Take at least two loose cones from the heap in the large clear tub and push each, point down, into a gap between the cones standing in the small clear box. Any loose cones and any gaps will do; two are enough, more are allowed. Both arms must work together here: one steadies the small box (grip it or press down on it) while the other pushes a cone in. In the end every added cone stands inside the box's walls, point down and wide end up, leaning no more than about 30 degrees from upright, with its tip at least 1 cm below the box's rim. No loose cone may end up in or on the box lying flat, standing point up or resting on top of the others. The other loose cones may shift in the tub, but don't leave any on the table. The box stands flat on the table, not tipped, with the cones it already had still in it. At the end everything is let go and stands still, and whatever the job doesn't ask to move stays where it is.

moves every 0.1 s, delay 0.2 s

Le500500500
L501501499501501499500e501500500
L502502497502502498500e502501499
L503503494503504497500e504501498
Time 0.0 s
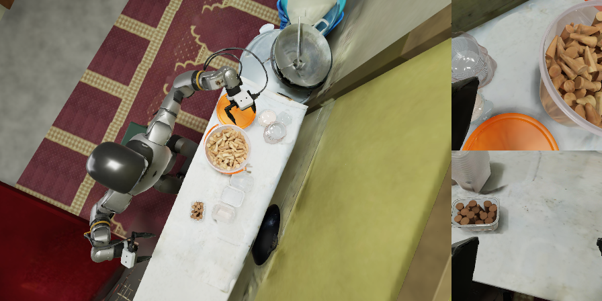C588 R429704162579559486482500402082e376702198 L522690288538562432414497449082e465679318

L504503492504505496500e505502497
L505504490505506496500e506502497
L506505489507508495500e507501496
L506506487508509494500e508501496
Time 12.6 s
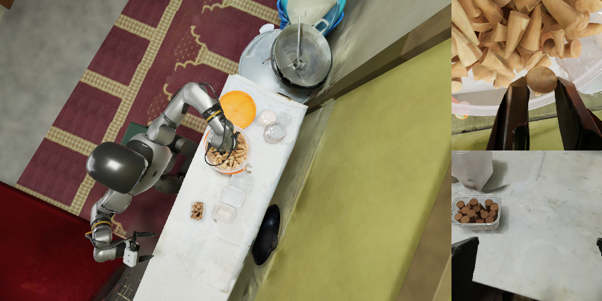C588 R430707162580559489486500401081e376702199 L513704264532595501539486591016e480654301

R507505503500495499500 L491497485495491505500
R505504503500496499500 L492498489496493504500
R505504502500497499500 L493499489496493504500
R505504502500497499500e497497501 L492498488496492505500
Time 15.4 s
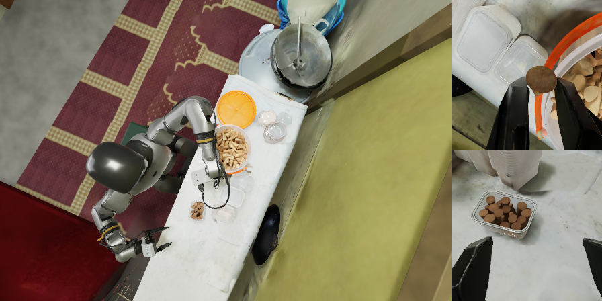C588 R442719168582554517519503402062e377702197 L495699231503597478474522594016e483645286

R508503503499495498500 L493503485495490505500
R507504503499495498500 L493503485494490505500
R507504502499495498494 L494504486494490505500
R506504502500495499494 L493506487494490506500
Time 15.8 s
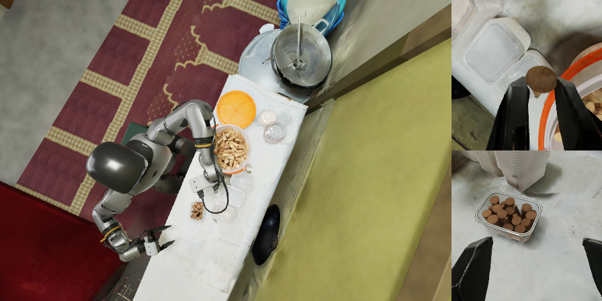C588 R444721169582552522524504403062e378702195 L492700226500596472462526589016e483644283

R506504503500494499500e503498493 L493507487495490505500
R506504503500494499500 L493506486495490505500
R506501502499496498500 L496504491496493503500
R507500502500497497495 L497504491496493504500
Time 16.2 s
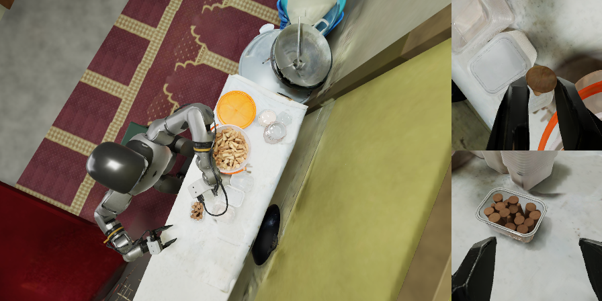C588 R445724170581552527530504405057e379703194 L489703221497594466451528582016e484644280

R506501502500496498495 L496506490495492504500
R507502502500495498500 L495508488495491505500
R506503503500495498500 L495508488495491504500
R505502502499496498500e501496494 L497505491496493503500
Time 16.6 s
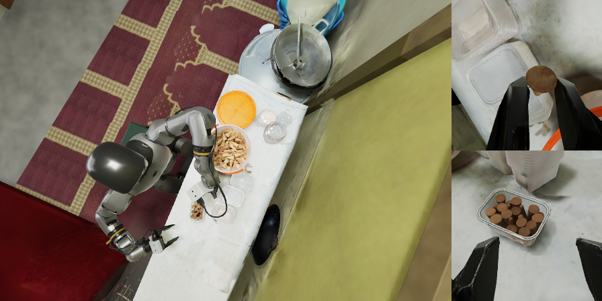C588 R447725170580551531534504406053e380703192 L487705218496592462442529577016e485645277

R505502502499496498500e501496494 L497505491496493503500
R507501503500496498500 L496506489495492504500
R508501503501496497500 L494508488495491505500
R508501502500495498500 L495507487494491505500
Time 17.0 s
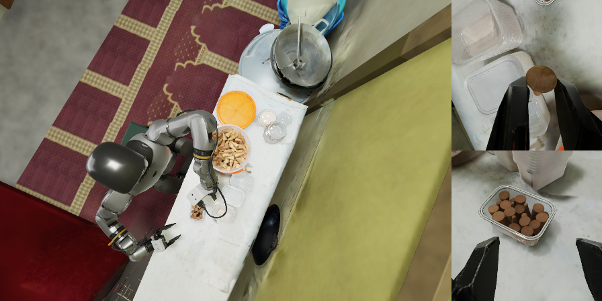C588 R448727171579551534538503408053e381702191 L486708214495590457435529570016e486646275

R506501502500496498500 L497505491496493503500
R505502502499496499494 L497504490496493503500
R506502502499496498494 L497505489495492503500
R507502502499495498500 L496507487494491504500
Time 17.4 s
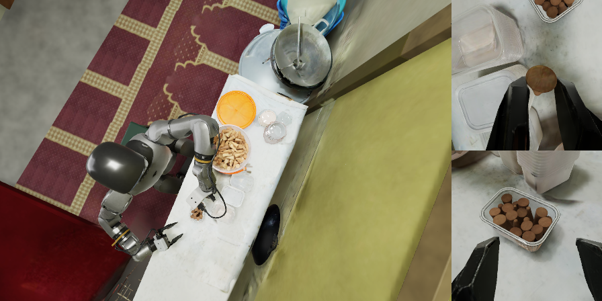C588 R450729172578549538542504409052e384703190 L483711210494588453427529562016e488649272

R507503502500495498500e505497493 L496506487494490504500
R506501502500496498500e503495493 L498503490495493503500
R506500503500497497500 L498503489495493503500
R508499503500496496500 L498504488495492504500
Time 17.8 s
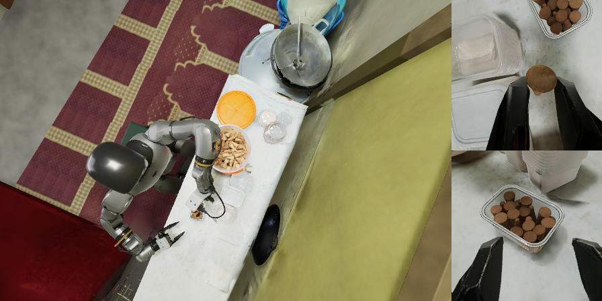C588 R452731172576550542547504412048e386704188 L481715207495585448420528554016e489651269

R509500502500496497500 L496506486494491505500
R508502502500495498495 L497505485494490504500
R506502502500496498500 L498502488495493503500
R506501502500496498495 L498502488495493503500
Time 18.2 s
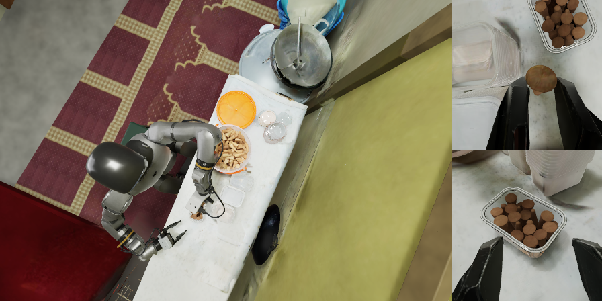C588 R453732173575548545550503414047e387703187 L479718203495583444414525545016e490654266

R507501502500496498500e506497493 L498503488494492504500
R508502502500495498500e507496492 L496505486493491504500
R508502503500495497500 L496504485493490504500
R507499502500497497500 L498502488495493503500
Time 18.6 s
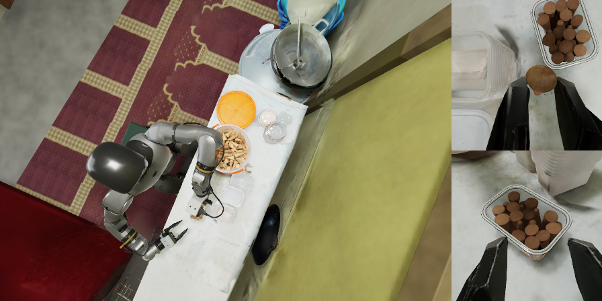C588 R455734174573548549555503416041e390704185 L477721200496580440410523536016e491658263

R506499501500497497500 L499502488495493503500
R508500502500496497500 L499503487494492503500
R509501502500495497500 L496504486493491504500
R508503502500495498500e510498493 L497504485493490504500e503522496
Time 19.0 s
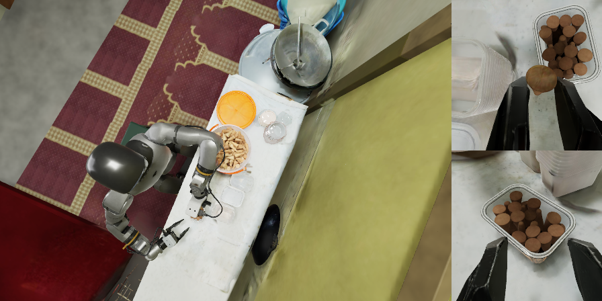C588 R456736175571546552558503418041e392704184 L475724196498577436406520527016e491662260

R506501502500496498500e507496493 L498501488494492503500e503519498
R506501502500497498494 L499500488495493503500
R507501502500497497494 L499500487494493502500
R508501501500497497500 L497503486494492504500
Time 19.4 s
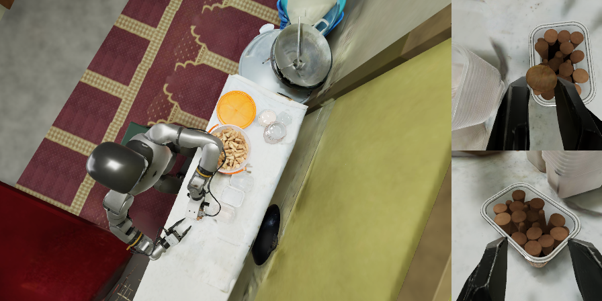C588 R458738176569546556562503422040e395704182 L473727192501574432403516516016e492670258

R508502502500497497500 L497503486494491504500
R507502501499497498500 L499501488494492503500e499519498
R506503501 L499500489494493502500e499520499
R505504502e507498496 L500499489495494501500
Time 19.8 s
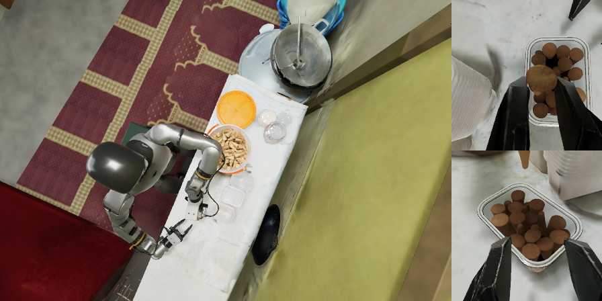C588 R459740176568545558564503423036e398705182 L471730188503571429401512507016e491675255

R505504502e506498496 L499498488495495501500
R506502501 L500499490495495501500
R507501500 L500499491495495501500
R507501501 L500498492495496501500e498514501
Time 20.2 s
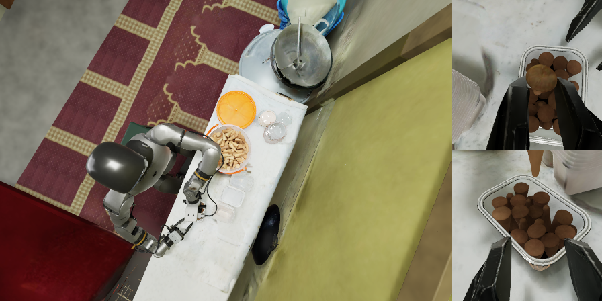C588 R459743177566546559566503425036e400705182 L470732186506568427400508499016e490681254

R507500501 L501497493496497501500e498514502
R506499500 L501497493496497500500
R506499500 L500496493496498500500
R505498500 L500497494497498500500
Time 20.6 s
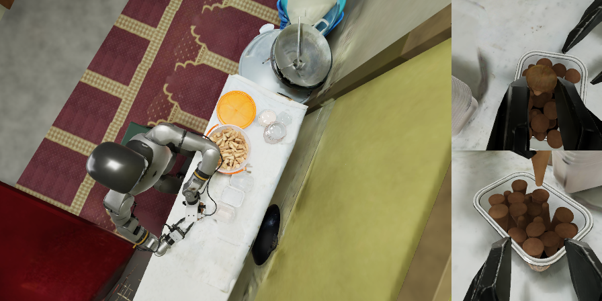C588 R460744178567545559565503424036e401705182 L469734184508566426400505494016e489686254

R505498500 L500497494497498500500
R505497500e505496495 L500497494497497501500
R505498500e505495495 L500497494496497501500
R505497500 L500497494496497501500
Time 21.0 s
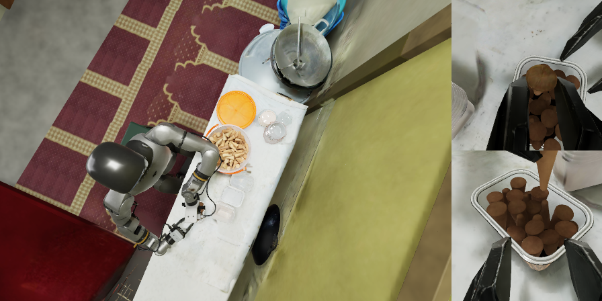C588 R460746178567545559565502424036e402706182 L469735182510566425401505491016e488688253

R506497499 L499497494496498501500e497510501
R505497498 L500496496497499500500e498509502
R505498498 L501496496497499499500
R504499499 L500496495497499499500
